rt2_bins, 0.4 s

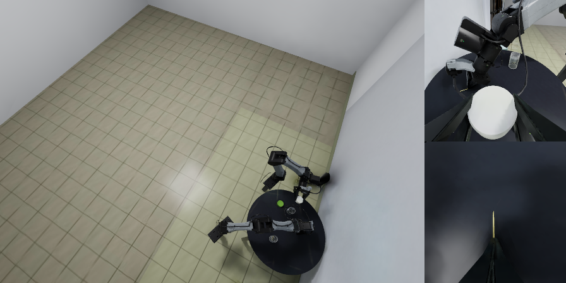R 390 170 406, 32 44 -84, 82 -58 0, 0. L 228 246 576, 51 -81 -29, -84 -54 2, 48. Camera 40 -434 2056, -36 30 -88, 65 76 0

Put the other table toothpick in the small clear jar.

0 115 100 150 87 119 155 255 128 128 128 128 128 128 159
